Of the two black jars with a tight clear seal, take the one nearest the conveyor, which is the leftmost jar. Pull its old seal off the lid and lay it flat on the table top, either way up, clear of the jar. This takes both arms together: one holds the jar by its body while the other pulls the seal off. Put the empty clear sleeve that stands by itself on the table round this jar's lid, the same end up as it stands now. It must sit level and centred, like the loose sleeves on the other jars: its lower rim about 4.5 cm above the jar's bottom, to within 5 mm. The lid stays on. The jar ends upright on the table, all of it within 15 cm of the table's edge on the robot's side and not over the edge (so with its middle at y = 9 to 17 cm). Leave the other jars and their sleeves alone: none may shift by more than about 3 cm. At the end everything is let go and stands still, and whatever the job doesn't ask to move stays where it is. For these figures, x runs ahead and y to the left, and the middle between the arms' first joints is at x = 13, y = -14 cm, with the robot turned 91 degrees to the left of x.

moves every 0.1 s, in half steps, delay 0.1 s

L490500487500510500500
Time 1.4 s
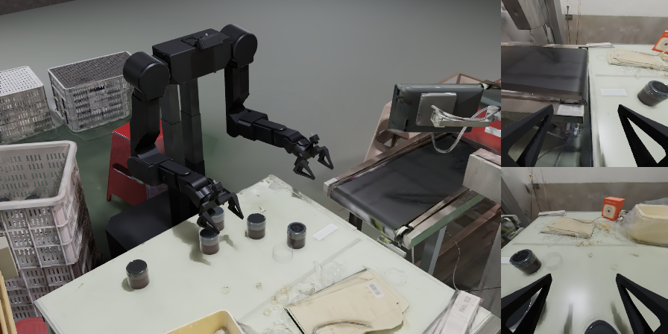C534 R483776575564537433427502431100e394774656 L566779650562537431426498433099e493774746

L482500473500520500500
L473502459501530499500
L470504451503534497500
L470500445501536496500
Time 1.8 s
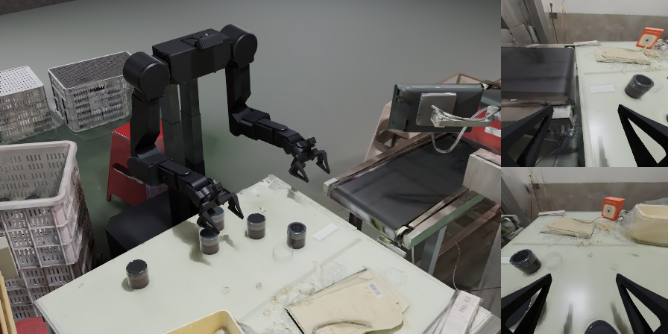C534 R483776575564537433427502431100e394774656 L560780644549538422416498446099e497773748

L469500444501538499500
L470504445501538499500
L473502445503536497500
L472506446503536497500
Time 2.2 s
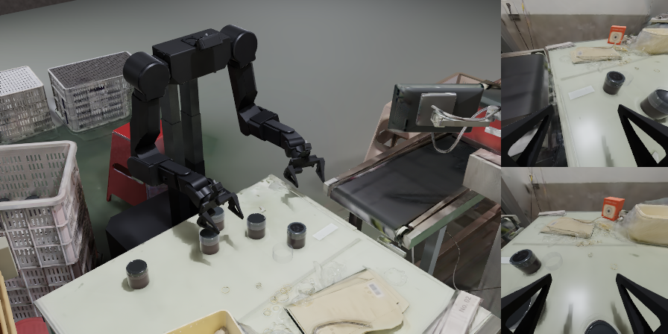C534 R483776575564537433427502431100e394774656 L552779633526537411404498472099e508772746

L469504446501538499500
L473518448501534499500
L479526448503530497500
L481546451504522499500
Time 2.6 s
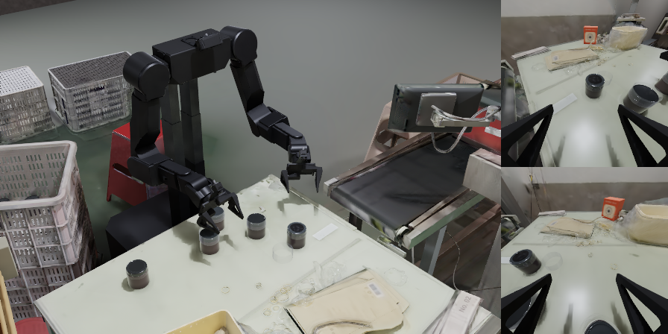C534 R483776575564537433427502431100e394774656 L544781622502536407400499498099e518769740

L487554456503516500500
L494544475506510500500
L497538480506506500500
L496532476
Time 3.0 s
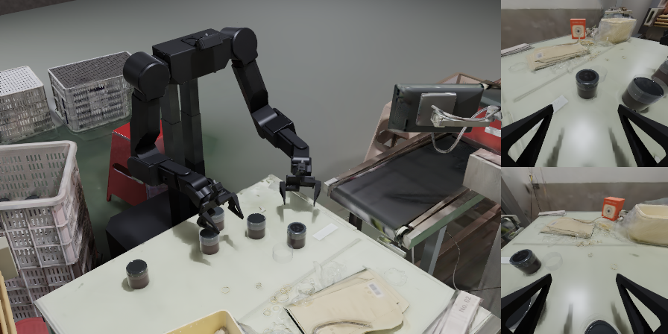C534 R483776575564537433427502431100e394774656 L542789616492538408400499509099e524767734

L493534473500504500500
L491526477
L493520482
L496516482500504500500
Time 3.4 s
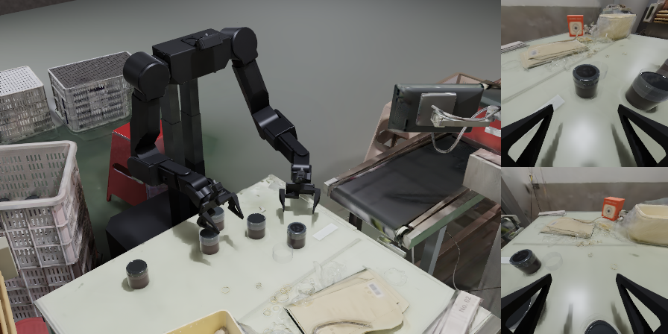C534 R483776575564537433427502431100e394774656 L541795614490538408401500511099e525767731

L493512482
L497510483
L496510484
L493512482500504500500
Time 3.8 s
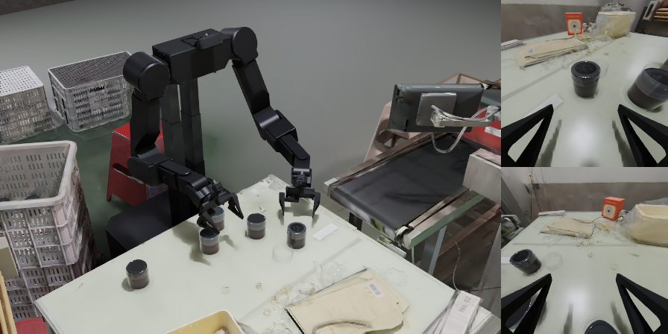C534 R483776575564537433427502431100e394774656 L541798612489538408401500512099e526767729

L493508482
L497502486
L496500490
L496496490
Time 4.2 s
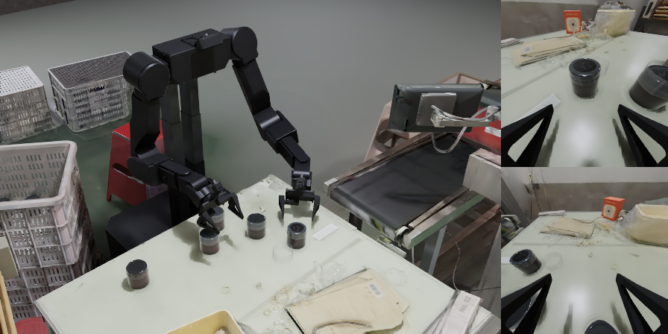C534 R483776575564537433427502431100e394774656 L540800611488538408401499513099e526766727

L496496490
L496496490
L496496490
L497496492
L499498496
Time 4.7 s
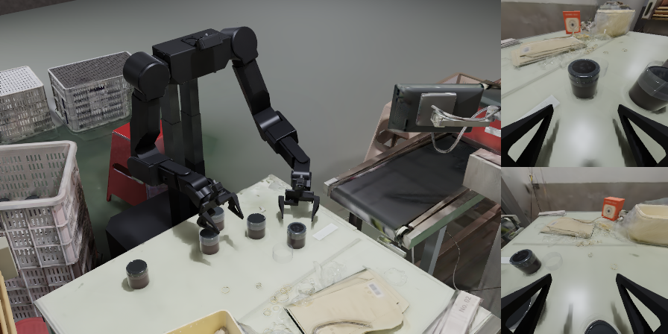C534 R483776575564537433427502431100e394774656 L540800610487538408401499513099e526766726

hold
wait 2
L499510482
L498520462
L496524448
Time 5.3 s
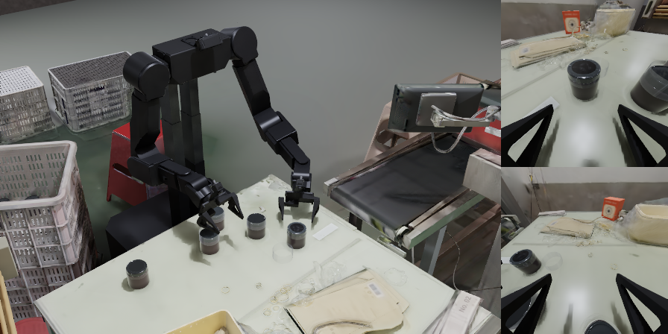C534 R483776575564537433427502431100e394774656 L540801608487538408401500514099e526766724

L494528446
L496532451503498503493
L496530451504498501493
L494522455501500501491
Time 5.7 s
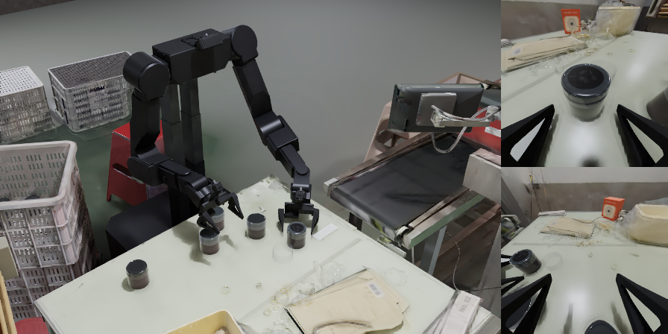C534 R483776575564537433427502431100e394774656 L539805597488537408401500513094e527764712

L494514458501500501495
R503500514501490501500 L500512480503500500465
R504500530501482501500 L499506496501500501468
R500496542501474504500 L503506506501500501482
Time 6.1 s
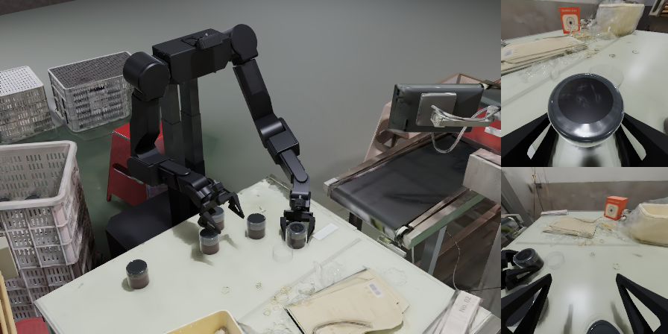C534 R484777576567538436430502429100e393774655 L538807589487537408401500514069e528761704

R502496558501466504500 L504506504501498501490
R503492559499464504500 L494494523503502500490
R502494561499464507500 L483482542501508501490
R503494562500462506500 L475474559496512501490
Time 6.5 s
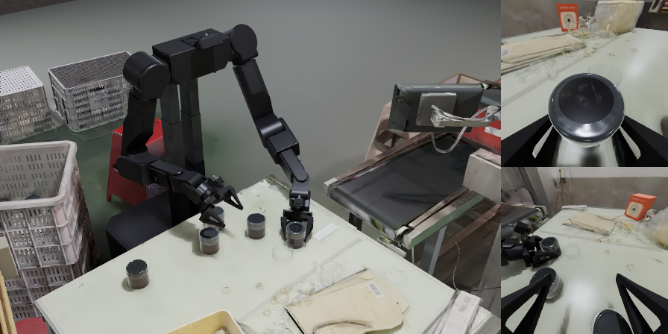C534 R485777587578541453448502415100e384771652 L535806590485539409401499517066e528762705

R504494564500462506500 L486474568497510497490
R503498559499464507500 L487472564494512497490
R504496564500462506500 L480472559493516499490
R507498564500462506500 L478482562494516500490
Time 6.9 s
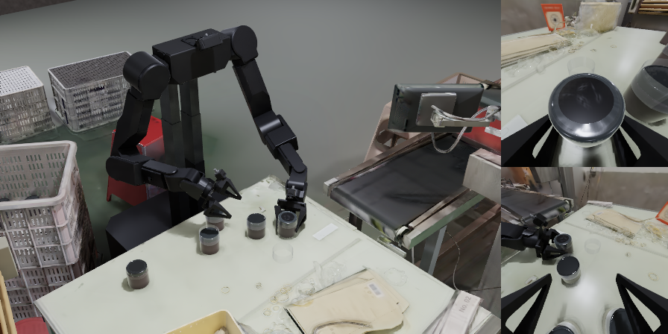C534 R487776599586544476473502404100e377768645 L529804603475539412404499527066e527765717

R510498561497464506500 L478488565496516499490
R516498561499464504500 L475492568499516499490
R520494559497462503500 L469490565497516500490
R523502557496462504500 L469488565496518499490
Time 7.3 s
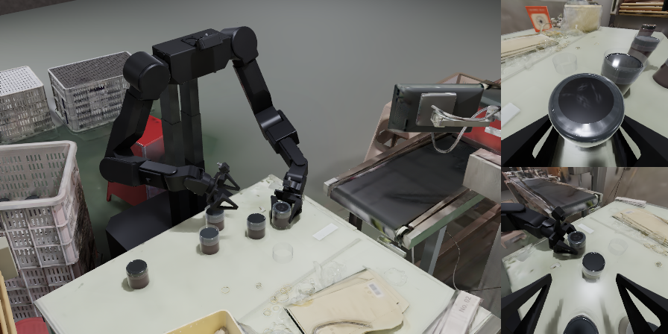C534 R489777613588548500499502400100e375765639 L524804615465539415407499538066e528765728

R524508558497464506500 L468490567497518500490
R526516557500466508500 L470490567499518499490
R526516557500466508500 L468490567497518500490
R528516554499464507500 L468490567497518500490
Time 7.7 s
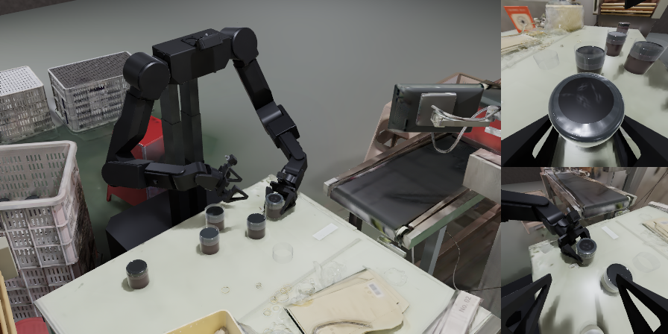C534 R494777626584550522525500403100e380765631 L518804628454539420413499549066e530764737

R528518556497464506500 L468492567499518499490
R530518555497466506500 L468494567497518497490
R527518552499468507500 L469492562497518500490
R523510537501480504500 L479494544500512500490
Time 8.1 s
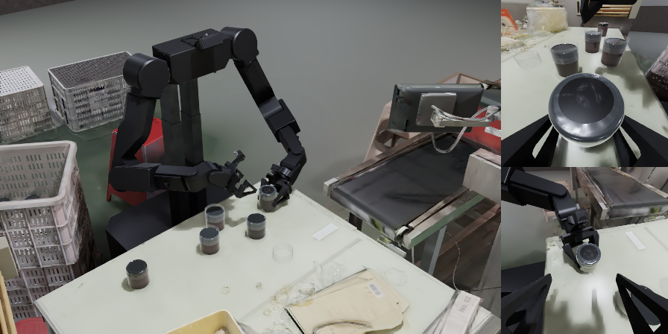C534 R498780637573555540549499413100e388764623 L512803640444538426420499560066e531762745

R521508530500484503495 L485498533499508499490
R517510534500482503495 L482500530497508500490
R521508532500484503500 L482506535499508499490
R518506527500486503500 L485506533500508500490
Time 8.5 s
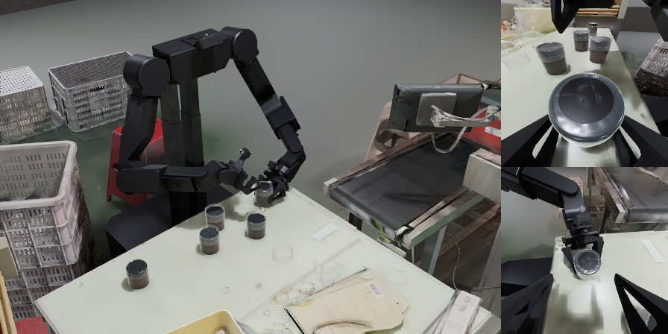C534 R501781643567556549560499420094e394764620 L509804646440538429423499564066e532760749

R511506517501490501500 L490500521
R510504513501494501500 L494500514
R510504513501494501500 L494506514
R511502517500492500500 L493510518500502500490
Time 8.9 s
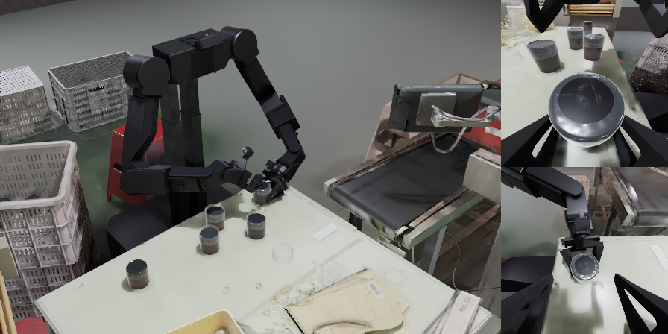C534 R503782646563557553565499424094e398764619 L507805649438537431425499567066e532760750

R513502516500492500500 L493512518500504500490
R510504516500492503500 L496512518
R510504513500494503500 L500510514
R509502508 L501508513
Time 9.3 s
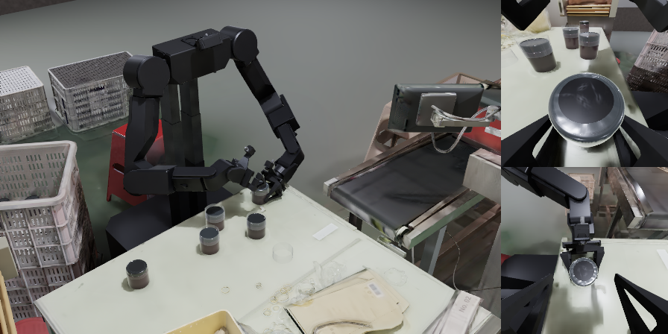C534 R504782649560558555568499427094e401764618 L506807650436536432427500568066e532760751

R506502506 L501508513
R504502504 L501508513
R504502504 L501508513
R506502503 L501508513
R506502503 L501508513
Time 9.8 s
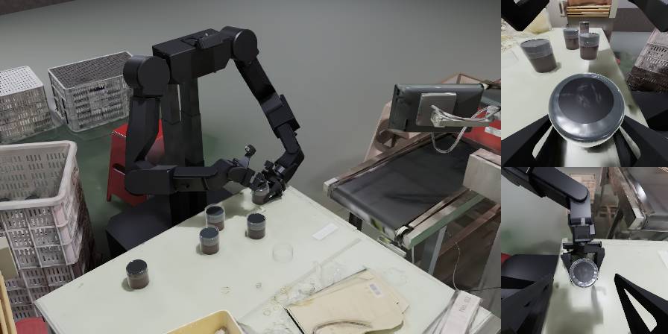C534 R504782649559558556569499427094e402764618 L506806650437536432427500568066e533760751

L500506508
L500506508
L499506507
L500506506
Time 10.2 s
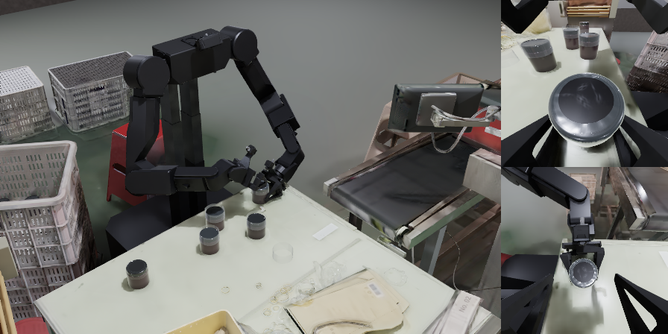C534 R505782650559558556569500428094e403764618 L506806651437536431427500568066e533759751

L500506506
L500504506
L500504506
L500504503
L500504503
L500504503
L500504503
L500504503
L500504503
L500504503
R509520511 L500504503
R520540523 L500504503
R523554534 L500504503
R520562534 L500504503
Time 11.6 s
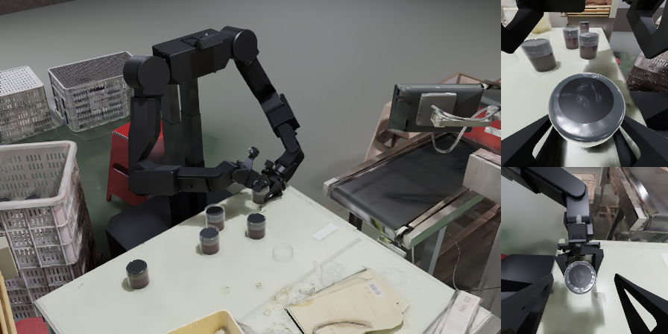C534 R509786651560558555569497428094e405765620 L506807651437536431427500568066e533759752

R504564524 L500504503
R493560513504500504500 L500504503
R490538504501500504462 L500504503
R490520504501502504462 L500504503
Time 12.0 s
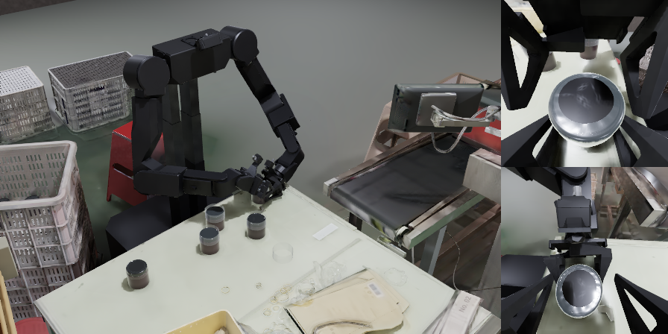C534 R511796655560557556569498428087e408767623 L506807651437536431427500568066e533759752

R493508504501502501477 L500504503
R496504499501502501488 L499504501
R496504499501502501488 L499504501
R496504499501502501488 L499504501
R494492500 L499504501
R494478500 L499504501
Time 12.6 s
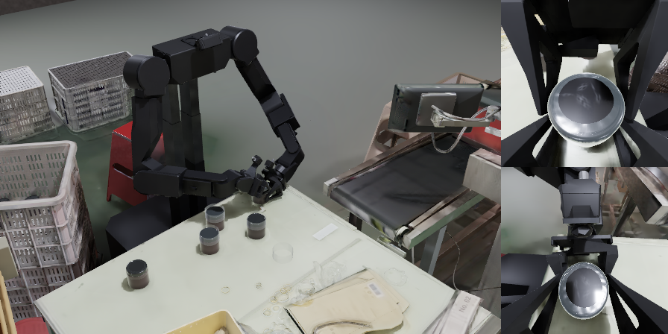C534 R510797656559557557570499429070e408767623 L506807651437536431426500568066e533759752

R494468497 L499504501
R499456496 L499504501
R503442494499500493490 L503504500
R507430496500498489490 L507506499
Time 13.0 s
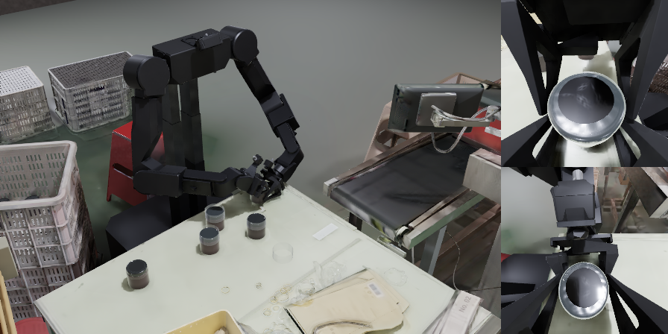C534 R509797656556561556569504427070e407768624 L505806652436535432427499569066e532759752

R510436496499498484490 L511508497
R511442497500498483490 L514512500504498496490
R511444497500498483490 L516514501504498496490
R511446497500498483490 L516514501504496496490
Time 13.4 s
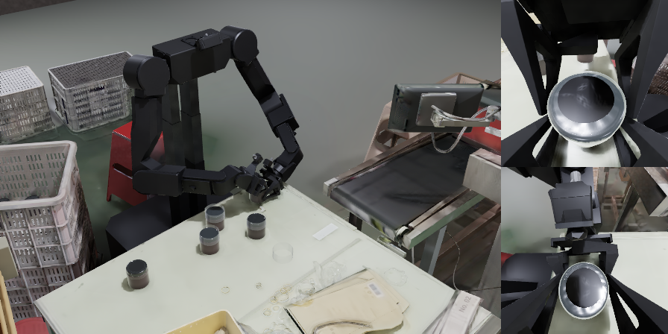C534 R508795656555562556568505427070e407768624 L504805651435534432428500569066e532760752

R511446497500498483490 L516516501504496496490
R513446499500498483490 L516516501504498496490
R507470496497498492490 L513506499
R499510493 L513504499
R497516497 L513504499
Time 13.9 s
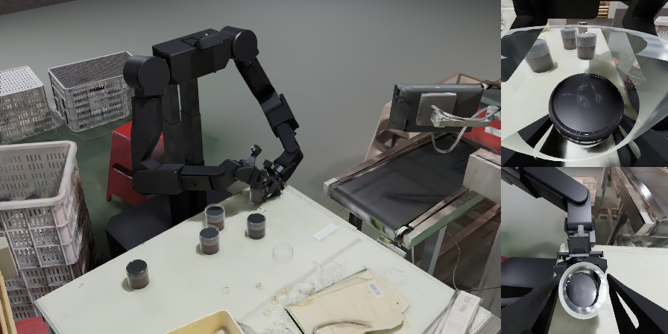C534 R510786656560556557569498428070e407767623 L504807652436536432427500569066e532760752

R497516497 L513504499
R499514499 L513504499
R499508499 L513504499
R499504501 L513504499
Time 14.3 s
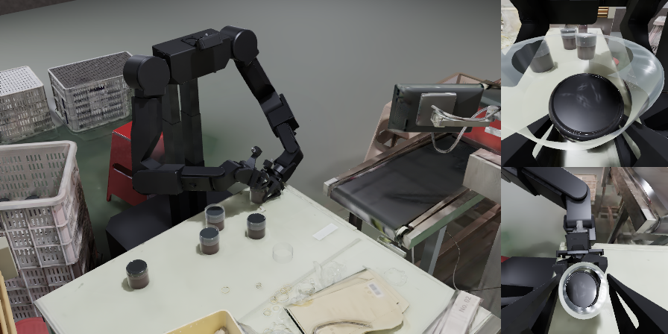C534 R510787656560557557569499428070e407767623 L504807652436536432427500569066e532760752

L513504499
L513504499
L513504499
R493500496500510500490 L513504499501498499527
R484500490500520500490 L513504499501498499527
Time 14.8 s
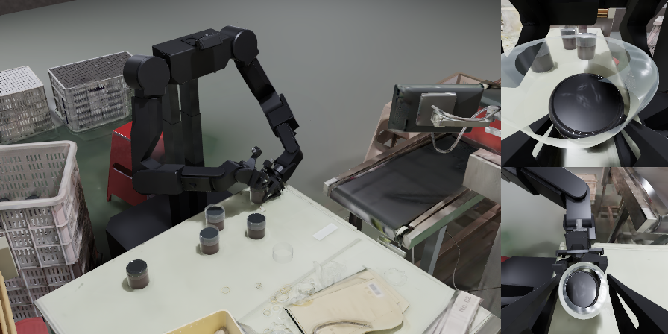C534 R510788655560557556568500427070e406768624 L505807652436536432427500568069e532760752

R472496492501530499490 L508496494500498500522
R463492492500536497490 L499484487496500501506
R460488489500538497490 L510466499
R462484487499536496490 L524452515497500497500
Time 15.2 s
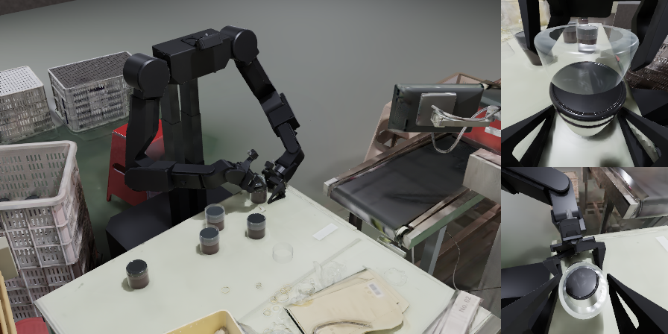C534 R506789652570558541550501413070e397770633 L506809653436539433427498568093e533758754

R463482486499538496490 L538438527
R466480489500538494490 L541436532
R466480492500538494490 L535436530497500497500
R472478492500538494490 L534436528
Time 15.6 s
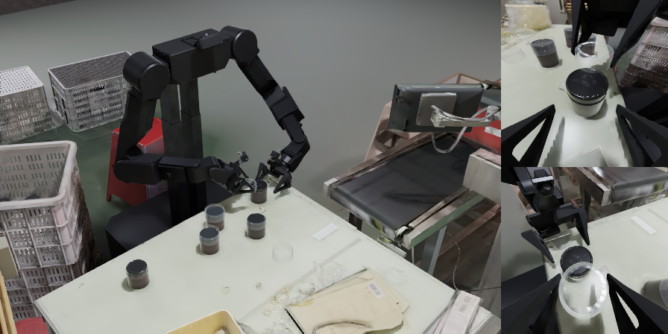C534 R498791648578560519524499403070e385771646 L513800660437540433427498568093e536754760

R473476493501538493490 L533440507497500494500
R472476492501538493490 L532444484501498493500
R470480490501538496490 L520452449500498494500
R470480490503540494490 L515460422496498493500
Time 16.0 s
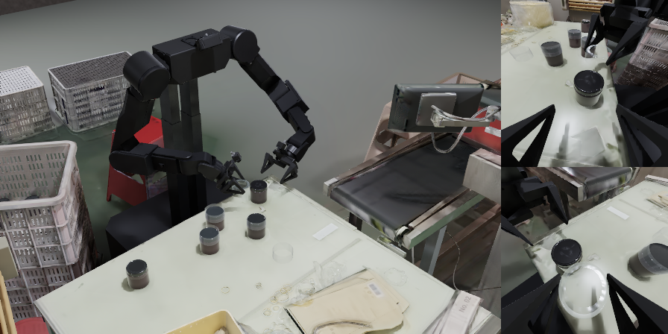C534 R492790645580560496496499400070e378770662 L519792662439545435426496567093e540749763

R475492489501536493490 L504470414496498496500
R475508492501532496490 L493480414499498499500
R482536493501522499490 L498482417499496499500
R492560500503510500490 L504478417499496499500
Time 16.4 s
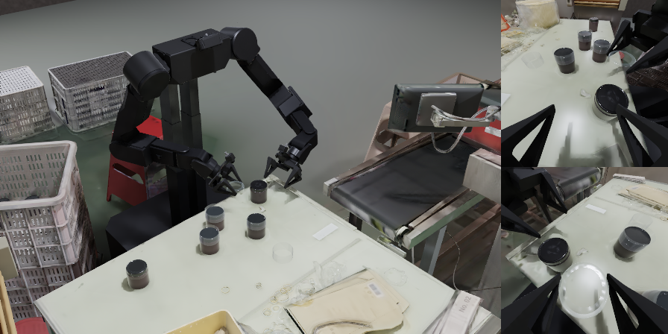C534 R488790642580556477473499404070e375768676 L521789648443549434424499565093e543752752

R490584501503504506490 L501478417501498499500
R490586501503502506490 L503480415500498497500
R494568500 L503478415499496499500
R493556499 L500480418501496499500
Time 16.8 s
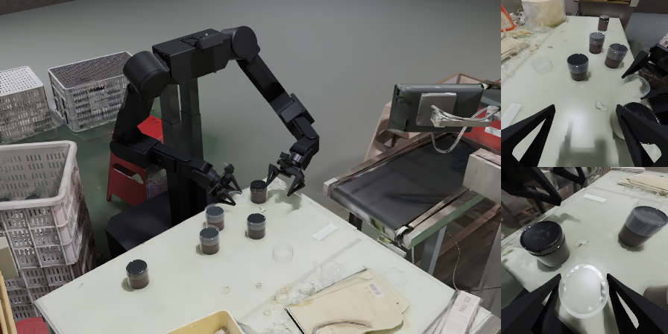C534 R487804643579557476471501404070e375767678 L523787634447553434422499563093e544754739

R499526493499502501516 L500478418501498499500
R500510492499502501516 L500476415501498499500
R497506494499502501514 L501476417501496499500
R500498494 L500478418501498499500
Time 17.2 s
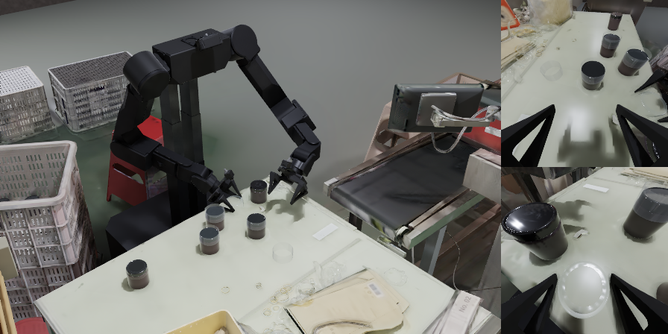C534 R486809643578558476471500404083e376768677 L525786620450557435420499560093e545754726

R496474496 L500480418501498499500
R493452499 L503480415503496497500
R487424499 L500480424
R480412503 L497480429501498499500
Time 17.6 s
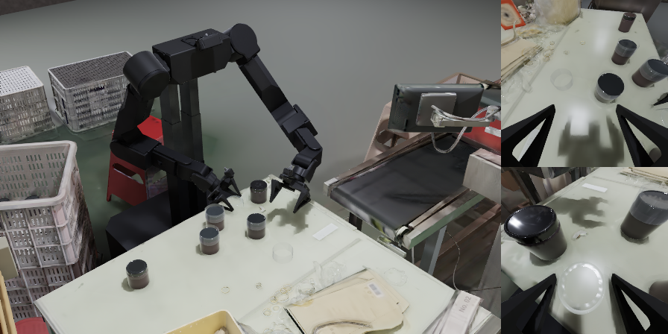C534 R486806642577559475470499405085e375767678 L526784606453560435418499558093e545752712

R480424503 L500484443
R475426503497500494500 L498486442500500497500
R463426506 L498488436503498497500
R465436504 L494484443
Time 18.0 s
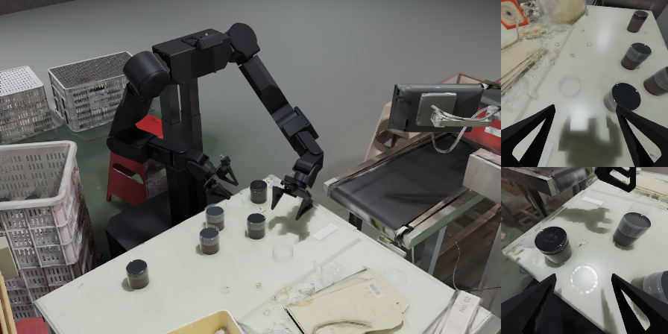C534 R482793644577559475469500405085e371765681 L527784596456563436417499556093e545748702

R472442503 L494492438501498499500
R475448503 L500506435
R480462503 L496498448501500499500
R489476500 L494508463
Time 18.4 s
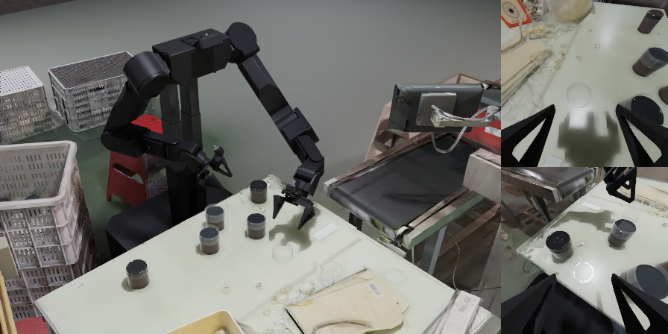C534 R477785645577558475469500405085e367762682 L528785586458565436416499555093e544744691

R494488497 L496524473500500500500
R494490497 L496530479
R493490499 L491512477
R493490499 L493502479
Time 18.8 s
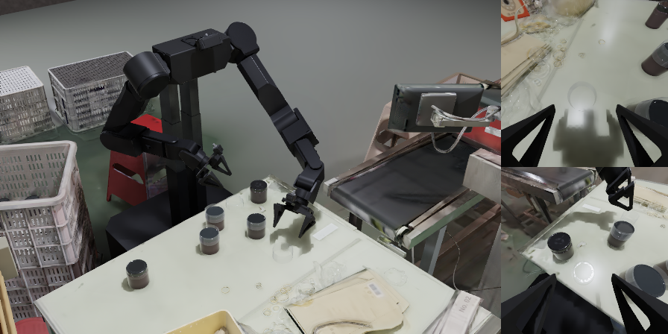C534 R477784645578558475469500405085e366761683 L529792583459566437416499554093e543741686

R494492500 L493502482
R497496500 L493504484
L490502484
L490498482499500499500
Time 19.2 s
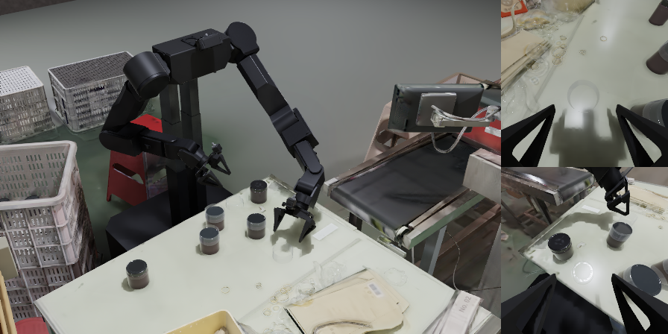C534 R476783645578557474469499405085e365761683 L529795582459566437416499554093e542740683

L490496482
L489496483
L490492484
L491486483
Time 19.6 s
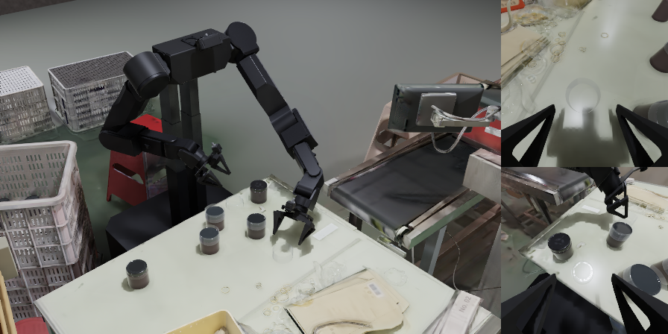C534 R476783645578557474469499405085e365761683 L529798582459567437415499553093e541739682

L491482483
L490480482
L489480483
L489480483
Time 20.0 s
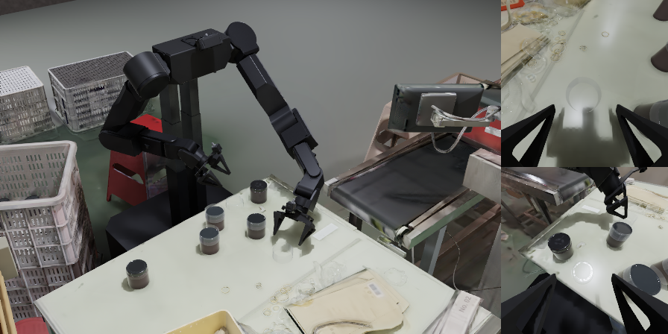C534 R476783645578557474469499405085e365761683 L529798582460567438415499553093e541739681

L491484486
L496490493
L500496497
hold
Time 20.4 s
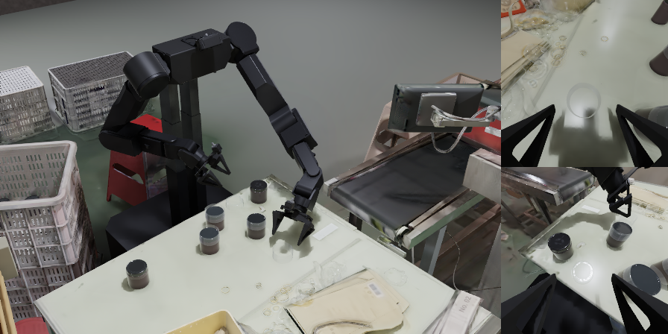C534 R476783645578557474469499405085e365761683 L528796580459566437416499554093e541738680

hold
L496512490500496500500
L491526480500490500500
L486542477503490500496
L484550479503490503500
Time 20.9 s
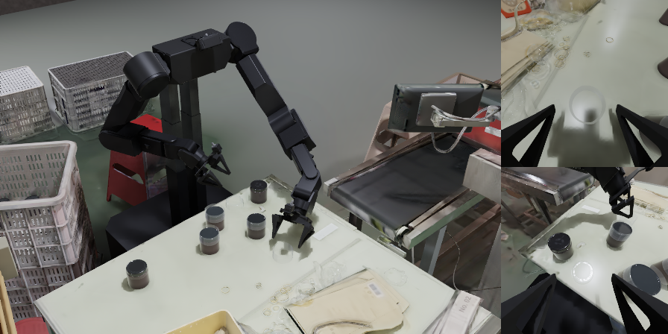C534 R476783645578557474469499405085e365761683 L527798577462565434413501550093e539738677

L494550489504492501495
L500548497506496500500
L506534506507498499490
L509522508508496497490
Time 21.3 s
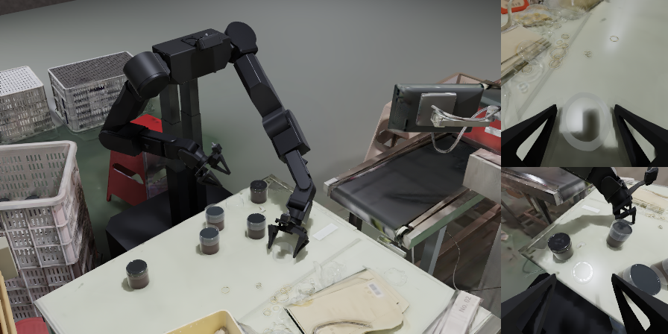C534 R476783645578557474469499405085e365761683 L524805573463564432412500548085e533734669

L507510507503498500490
L503508506501500501490
L506508508503498500490
L504508507503498500490e503504506
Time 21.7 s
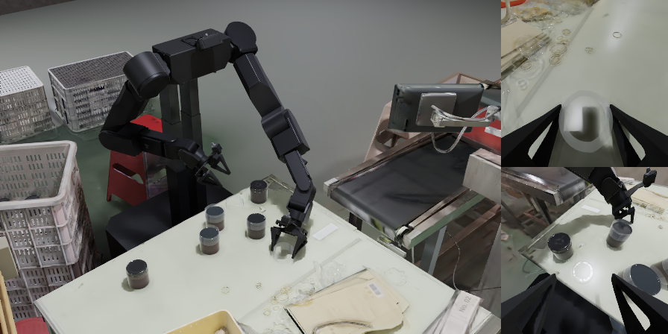C534 R476783645578557474469499405085e365761683 L525806573465566433412500547072e533732667

L499504504499500501495
L504512510503500500495
L504482507501498501495
L506452506501498499505
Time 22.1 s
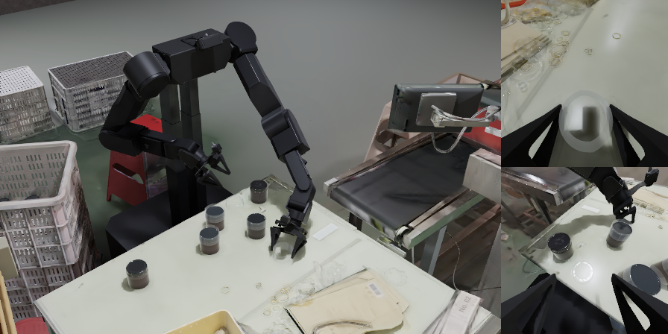C534 R476783645578557474469499405085e365761683 L525806573465567434412500547071e533733668

L501408501492500503500
L496378493489502503500
L483376497484502501500
L480396514487498501500
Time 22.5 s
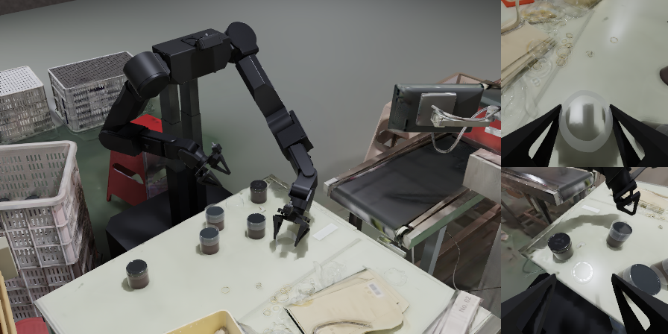C534 R476783645578557474469499405085e365761683 L527793576466569436411498545071e538741681

L479438544492496503500
L483458557492494500500
L485468561492494500500
L478472562493494501500
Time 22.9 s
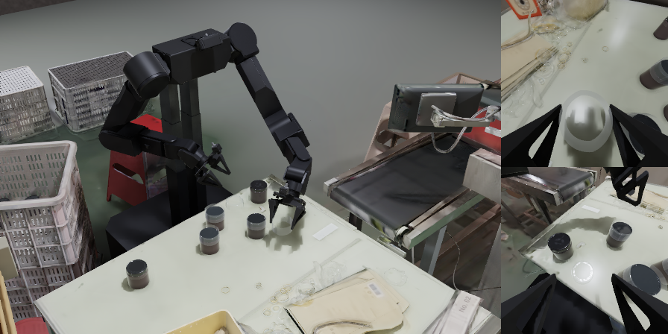C534 R476783645578557474469499405085e365761683 L523784585469568434409499541071e537751693

L479476561493492501500
L478478562493494501500
L480482565494494500500
L485480564493492501500
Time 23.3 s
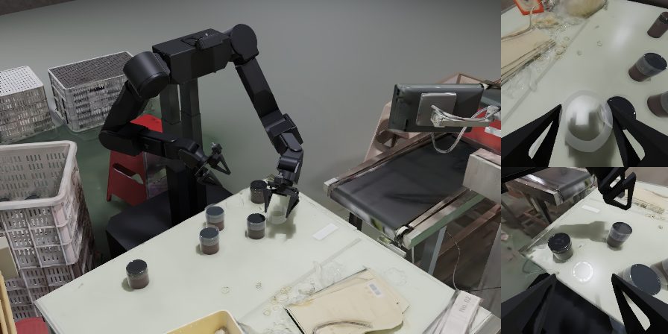C534 R476783645578557474469499405085e365761683 L520783598473568431407499536071e533759708

L483482565494492500500
L482484567494492500500
L482482567494494500500
L483484568497492500500
